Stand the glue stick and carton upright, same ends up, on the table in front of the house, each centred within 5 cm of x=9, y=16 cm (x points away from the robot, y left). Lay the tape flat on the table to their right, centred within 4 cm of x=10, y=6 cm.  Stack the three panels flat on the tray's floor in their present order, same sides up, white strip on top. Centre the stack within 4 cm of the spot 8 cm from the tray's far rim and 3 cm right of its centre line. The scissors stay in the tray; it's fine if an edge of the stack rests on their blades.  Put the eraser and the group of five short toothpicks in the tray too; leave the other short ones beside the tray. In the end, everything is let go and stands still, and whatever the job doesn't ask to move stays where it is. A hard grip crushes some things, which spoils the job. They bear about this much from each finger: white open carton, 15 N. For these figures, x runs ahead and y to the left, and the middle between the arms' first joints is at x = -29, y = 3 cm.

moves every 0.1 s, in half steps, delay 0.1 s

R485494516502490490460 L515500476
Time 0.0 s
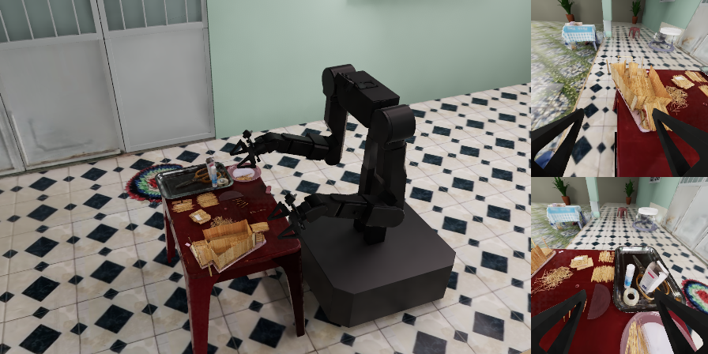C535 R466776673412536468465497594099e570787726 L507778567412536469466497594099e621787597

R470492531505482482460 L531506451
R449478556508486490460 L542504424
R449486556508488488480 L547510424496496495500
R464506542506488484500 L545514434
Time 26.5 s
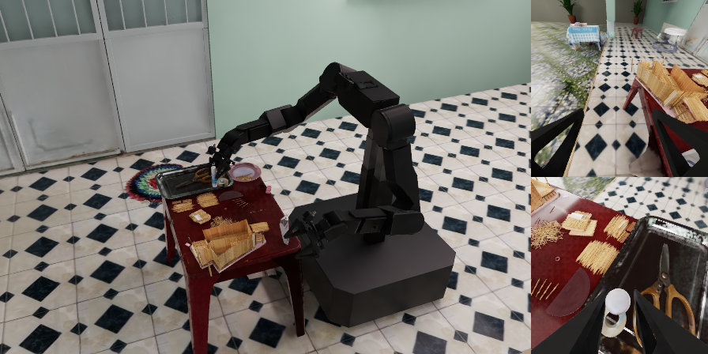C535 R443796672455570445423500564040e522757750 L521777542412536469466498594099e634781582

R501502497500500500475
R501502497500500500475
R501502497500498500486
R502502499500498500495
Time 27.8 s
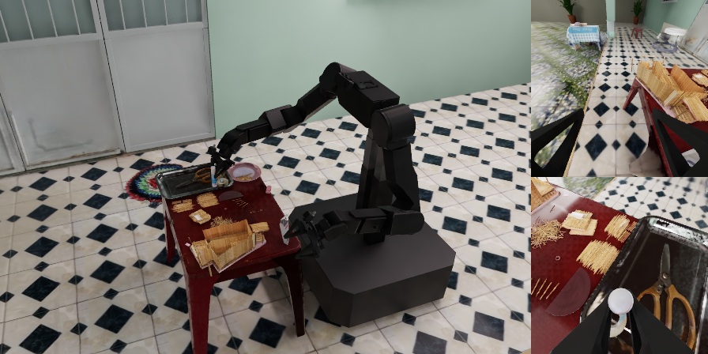C535 R443796672456572446423501563020e522757750 L521777542412536469466498594099e634781582

R521386469496490506500
R530408456495486509500
R536446453495484509500
R550482451497482503500
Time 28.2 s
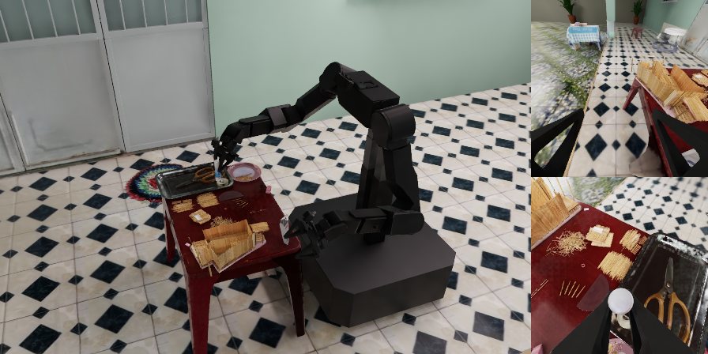C535 R449783665459571443419500559020e521756750 L521777542412536469466498594099e634781582

R540492462499486503500
R548494452498486501500
R556498444500484500500
R564498434498480501500
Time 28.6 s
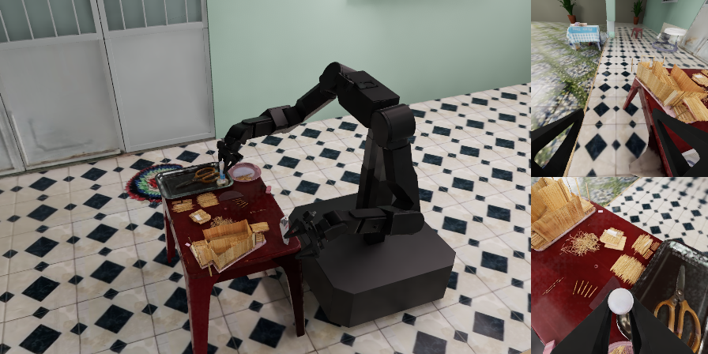C535 R455782658463571440414500552020e521757748 L521777542412536469466498594099e634781582

R548496450496484502500
R546496455498486501500
R551498453500484500500
R565496435498480501500
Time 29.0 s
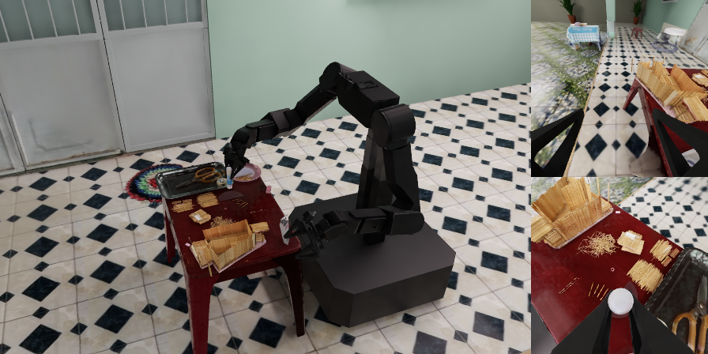C535 R463783649469571437410500544020e521759744 L521777542412536469466498594099e634781582

R549494449496486502500e507522473
R545492453496486502500e508520474
R550496451498484501500
R557494441496482502500
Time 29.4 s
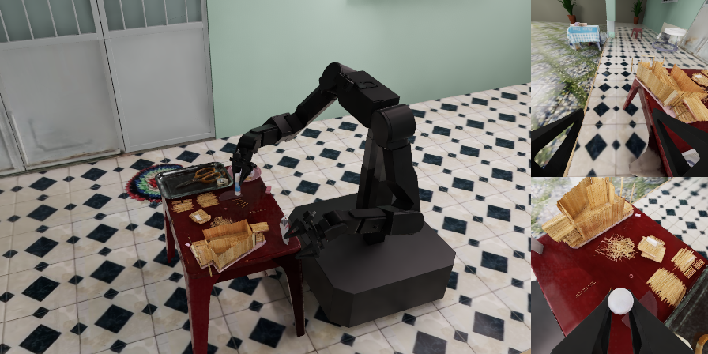C535 R472784639475571434406500535020e521763739 L521777542412536469466498594099e634781582

R547492454496486502500
R546492455498486501500
R548492452498484501500
R561494437498480501500
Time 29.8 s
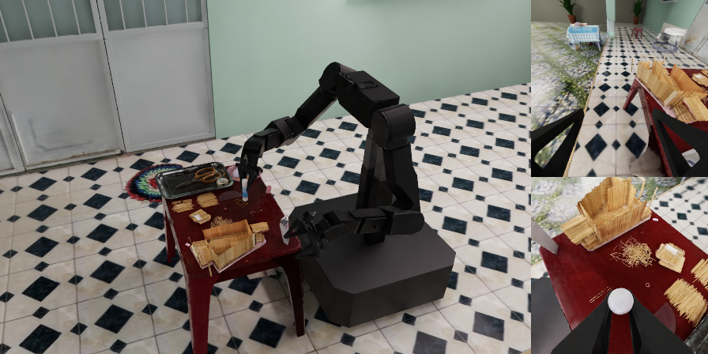C535 R480785631482571432404501526020e521765734 L521777542412536469466498594099e634781582

R542488452496486502500
R539484456496486502500
R543486454497486503500
R555488438497482503500
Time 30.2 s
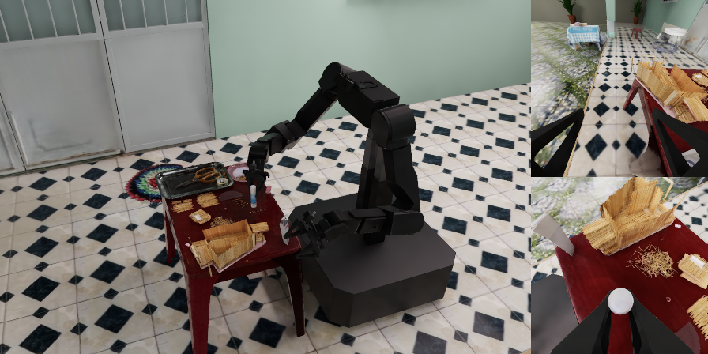C535 R489786622489572431402501517020e521767728 L521777542412536469466498594099e634781582

R544488452496486502500
R537488457496486502500
R538492454499486503500
R552494441499482503500
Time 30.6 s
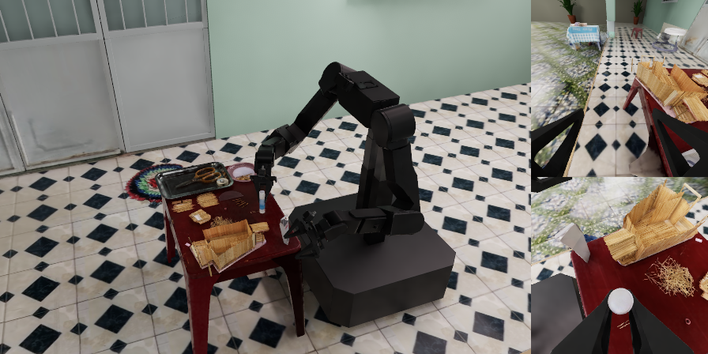C535 R498786613495571429400500507020e520769721 L521777542412536469466498594099e634781582

R538494454498486501500
R531504462500488500500
R533510461500488500500e502506462
R544510452500484500500e505508454
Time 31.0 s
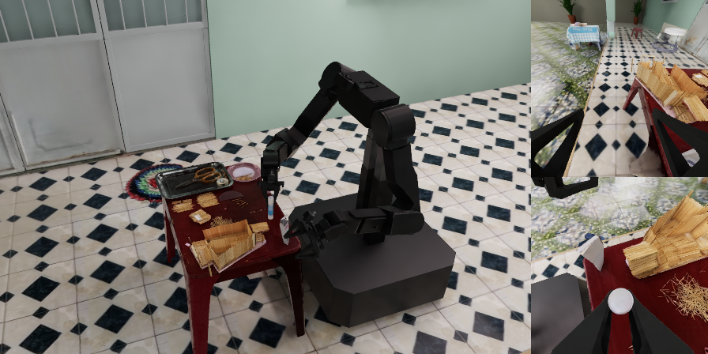C535 R506787604502571429400500497020e520770713 L521777542412536469466498594099e634781582

R535504462499488498500
R517520484
R505528496
R509532496
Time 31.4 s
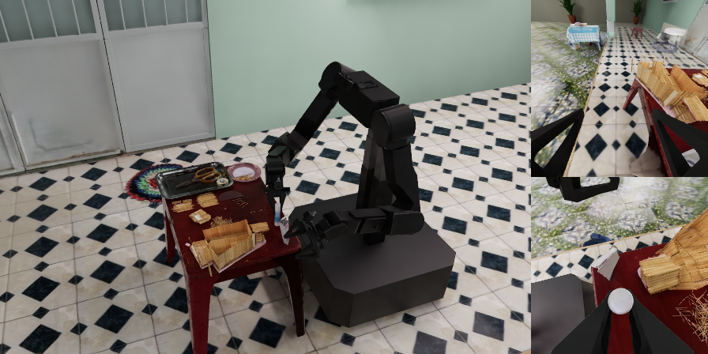C535 R512789598506570429400499491020e521771707 L521777542412536469466498594099e634781582

R514528496
R516524497
R513516499
R508514499
